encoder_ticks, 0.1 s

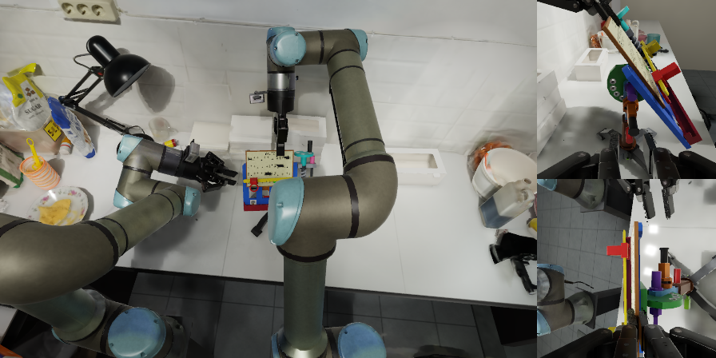R joints 98 -61 52 -44 -88 90, 486 -51 338, -59 -5 -80, 80 12 -59, 5. L joints 80 -86 129 -160 -146 -120, 444 93 241, 9 -86 -50, -100 -10 -1, 27. Camera -96 -38 1053, 56 2 -83, 6 -100 2
3168,1349,2635,1547,1046,3076,5,2953,1068,3518,226,384,686,27

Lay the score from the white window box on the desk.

3169,1336,2664,1530,1046,3076,0,2953,1068,3518,226,384,686,27
